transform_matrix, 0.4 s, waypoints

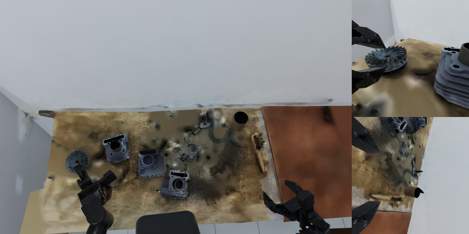R 277 -439 238, 76 32 -57, 39 -92 1, 103. L 429 441 68, 71 50 -50, -41 -28 -87, 46. Camera 67 -27 1327, 45 -2 -89, -4 -100 0
right matrix: 0.518 0.394 0.759 0.277 0.232 -0.919 0.318 -0.439 0.823 0.011 -0.568 0.238; gripper: 0.103
left matrix: 0.571 -0.412 0.710 0.429 -0.821 -0.280 0.497 0.441 -0.006 -0.867 -0.498 0.068; gripper: 0.046

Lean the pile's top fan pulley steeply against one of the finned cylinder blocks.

left matrix: 0.570 -0.412 0.711 0.435 -0.822 -0.278 0.498 0.445 -0.007 -0.868 -0.497 0.067
